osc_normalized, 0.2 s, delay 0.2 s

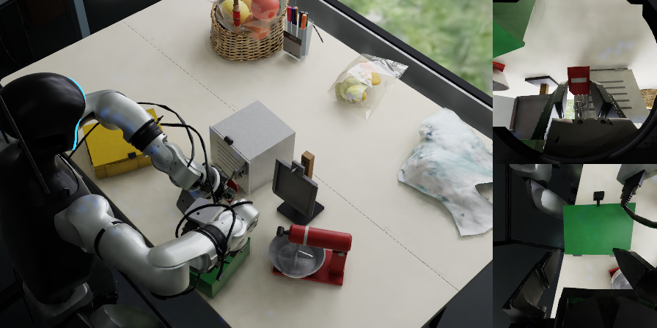R 204 -226 107, -10 33 -94, 96 28 0, 81. L 339 -89 61, 59 1 -81, 5 100 5, 33. Camera -203 -794 1200, 42 49 -76, 77 -64 0

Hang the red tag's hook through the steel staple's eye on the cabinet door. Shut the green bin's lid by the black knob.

[0.000, 0.000, 0.000, 0.000, 0.000, 0.000, -1.00, 0.000, 0.000, 0.000, 0.003, 0.004, -0.001, -0.26]
